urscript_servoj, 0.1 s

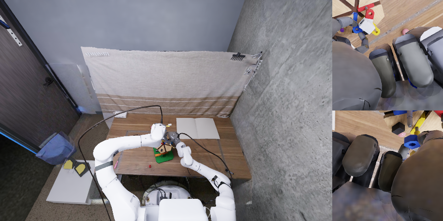R joints -21 -32 -55 -123 -42 -54 36, 586 53 235, 20 55 -81, -97 21 -9, 18, tips -12 -154 233, -9 -176 233, 4 -138 136, 28 -137 128, 36 -151 114. L joints -67 38 113 -124 -20 67 -39, 531 75 378, -22 6 -97, 95 25 -20, 92, tips -68 118 222, -69 224 220, -24 140 124, -1 144 121, 16 150 113. Camera -42 73 1317, 67 -2 -74, -2 -100 1
servoj([-0.3594, -0.5516, -0.9593, -2.1439, -0.7405, -0.9439, 0.6269]) # right
rq_move(206) # right
set_thumb([-0.012, -0.154, 0.233]) # right
set_index([-0.009, -0.176, 0.233]) # right
set_middle([0.004, -0.138, 0.136]) # right
set_ring([0.028, -0.137, 0.128]) # right
set_little([0.036, -0.151, 0.114]) # right
servoj([-1.1756, 0.6609, 1.9674, -2.1582, -0.3533, 1.1759, -0.6723]) # left
rq_move(7) # left
set_thumb([-0.068, 0.118, 0.222]) # left
set_index([-0.069, 0.224, 0.220]) # left
set_middle([-0.024, 0.140, 0.124]) # left
set_ring([-0.001, 0.144, 0.121]) # left
set_little([0.016, 0.150, 0.113]) # left

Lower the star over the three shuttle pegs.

servoj([-0.3810, -0.5529, -0.9506, -2.1280, -0.7246, -0.9213, 0.5892]) # right
rq_move(255) # right
set_index([-0.009, -0.176, 0.232]) # right
rq_move(2) # left
set_thumb([-0.068, 0.119, 0.222]) # left
